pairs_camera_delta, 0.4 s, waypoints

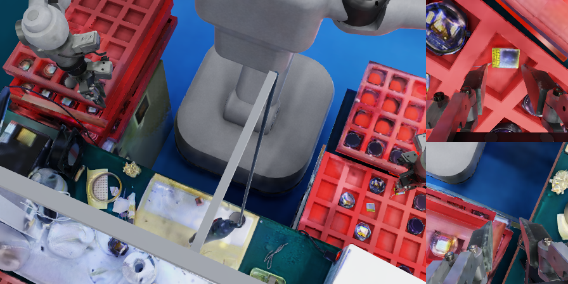R -300 -115 1301, 23 47 85, 10 86 -50, 31. L 580 147 1460, 0 38 93, 97 -21 9, 37. Camera 1313, 0 -38 -92

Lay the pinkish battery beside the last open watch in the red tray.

R: position x=+0 y=+0 z=+0 grip=+1 | L: position x=-116 y=-32 z=-102 rotation rx=-0.3 ry=+0.0 rz=-0.9 grip=-1
